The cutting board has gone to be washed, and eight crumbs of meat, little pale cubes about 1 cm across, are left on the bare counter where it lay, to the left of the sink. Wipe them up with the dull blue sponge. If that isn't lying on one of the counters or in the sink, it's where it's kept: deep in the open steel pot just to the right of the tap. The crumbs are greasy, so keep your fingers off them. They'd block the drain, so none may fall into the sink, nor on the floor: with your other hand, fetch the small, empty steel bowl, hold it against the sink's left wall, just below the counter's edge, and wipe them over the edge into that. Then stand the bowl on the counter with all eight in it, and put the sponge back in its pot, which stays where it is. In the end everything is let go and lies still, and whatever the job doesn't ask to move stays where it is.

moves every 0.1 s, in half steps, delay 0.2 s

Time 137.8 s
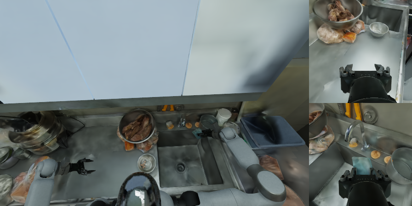C546 R598757409463577552584503555040e629672285 L389764339559574532548500412077e360717228

R598502610502536499490
R598504610503536501490
R591504602502534499490
R586504595500532500490
R562500572500524500490
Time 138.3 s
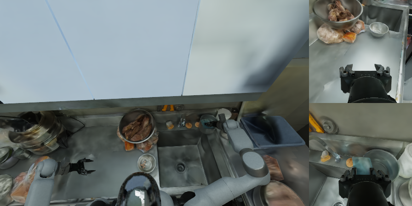C546 R621757435479575562597506525040e622669304 L389764339559574532548500412077e360717228

R548498552501516497490
R525498527502508499490
R511498511
R501498504
R499496503
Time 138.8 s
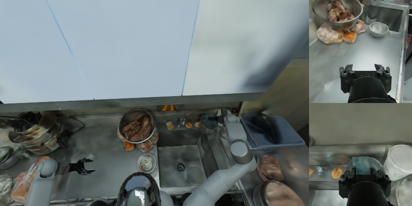C546 R633758448489575565599506510040e616673318 L389764339559574532548500412077e360717228

R499496503
R499496503
R499496503
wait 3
R500520506496500500490
R499542513491500499490
R499562515489500498490
R501568514489500498490
R504570509489500498490
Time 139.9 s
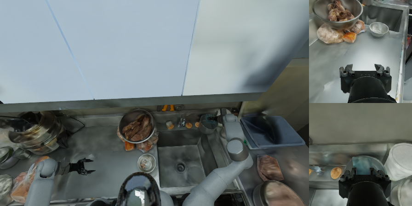C546 R633763450489577563599506510040e613676323 L389764339559574532548500412077e360717228

R503568507489500498490
R503564503490502497490
R503562501490500497490
R504556499491500499490
R504552500493500498490
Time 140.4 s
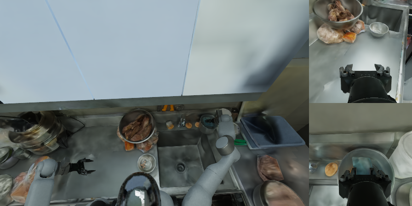C546 R633779452489583555599506509040e606686333 L389764339559574532548500412077e360717228

R504544499
R502538499
R500532500
R499532498497500499490
R497520499
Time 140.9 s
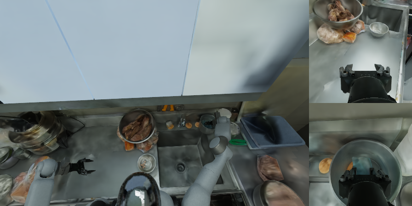C546 R633789452490585552599506509040e602695338 L389764339559574532548500412077e360717228

R498508501
hold
hold
R499504498
R497502499
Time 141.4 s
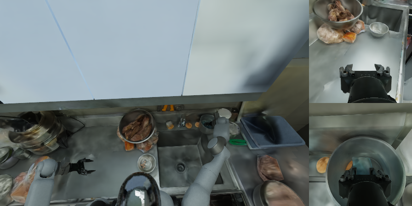C546 R633793453490585552599506509040e601699339 L389764339559574532548500412077e360717228

R499502498
hold
hold
R500500500500500500527
R500500500500500500527
R500500500500500500521
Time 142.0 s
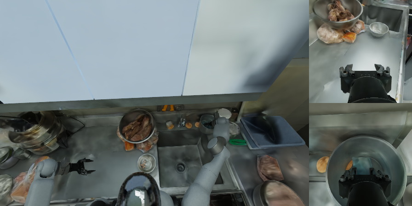C546 R633793452490585551599506509042e601699339 L389764339559574532548500412077e360717228

R500500500500500500506
hold
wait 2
R500474500503500501500
R500448500505500502500
R504420500509500501500
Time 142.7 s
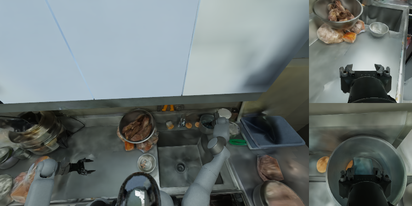C546 R633793452490585551599506509065e601697338 L389764339559574532548500412077e360717228

R501410497511500500500
R498394490513500501500
R497388482516500502500
R497396454516500502500
R492412430511500502500
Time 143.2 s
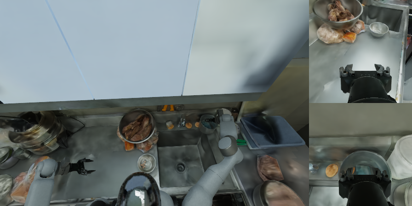C546 R634770452490580559599505509065e610681328 L389764339559574532548500412077e360717228

R487438411506498504500
R483456401
R487474417
R486480441
R491488471
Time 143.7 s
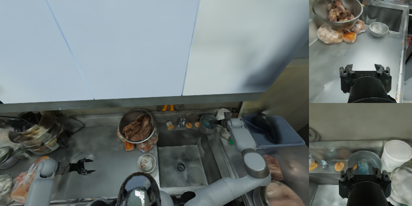C546 R634752433490576565599505510065e624669301 L389764339559574532548500412077e360717228

R496496491e500492489
R501502497e496490501
R501504497
hold
hold
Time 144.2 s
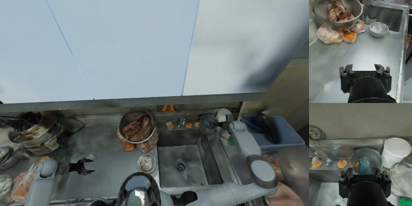C546 R632750428489575565599506510065e627669293 L389764339559574532548500412077e360717228

hold
hold
hold
hold
hold
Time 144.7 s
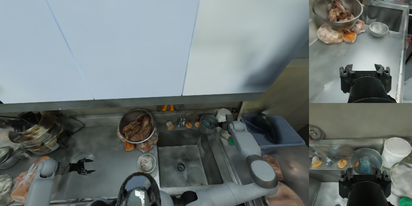C546 R632750428489575565599506510065e627669293 L389764339559574532548500412077e360717228

hold
hold
hold
hold
hold
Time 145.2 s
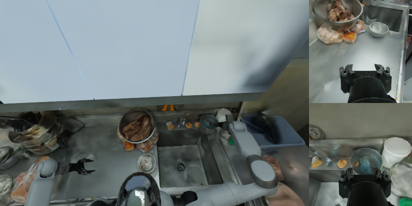C546 R632750427489575565599506510065e627669293 L389764339559574532548500412077e360717228

hold
hold
hold
hold
hold
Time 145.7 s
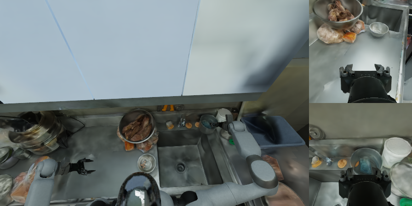C546 R632750427489575565599506510065e627669293 L389764339559574532548500412077e360717228

done
